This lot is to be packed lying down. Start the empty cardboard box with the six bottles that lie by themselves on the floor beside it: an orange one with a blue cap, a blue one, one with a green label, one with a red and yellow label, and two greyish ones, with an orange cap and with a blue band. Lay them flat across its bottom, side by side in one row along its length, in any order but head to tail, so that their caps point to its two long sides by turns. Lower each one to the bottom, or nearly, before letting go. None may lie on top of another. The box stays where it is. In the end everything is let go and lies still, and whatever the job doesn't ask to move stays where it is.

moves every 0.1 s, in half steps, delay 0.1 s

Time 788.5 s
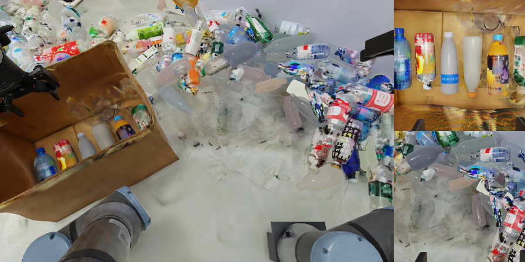C567 R590584328499590543600500502087 L401624322501600500586499551087

L499488499
L499494499
hold
hold
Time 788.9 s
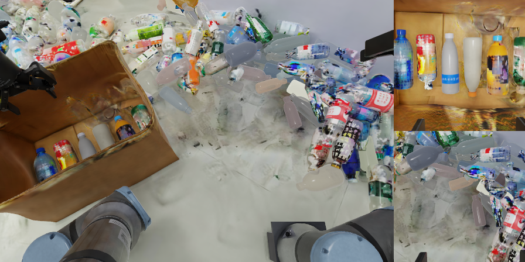C567 R590584328499590543600500502087 L400622322500600500586500551087

hold
hold
hold
hold
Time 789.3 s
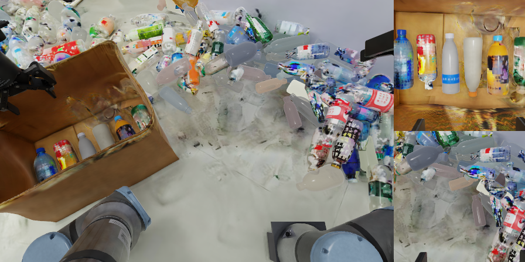C567 R590584328499590543600500502087 L400622322500600500586500551087

hold
hold
hold
hold
